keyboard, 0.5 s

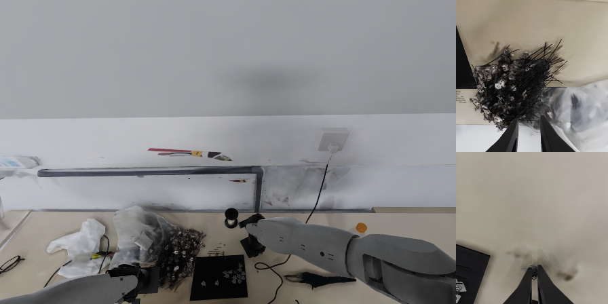R 101 910 419, -1 100 3, 90 -1 44, 5. L -254 774 271, -3 94 35, -100 -1 -5, 20. Base. Camera 926, 0 66 75, 100 1 0

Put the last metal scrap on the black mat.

R> r33 s4 x3
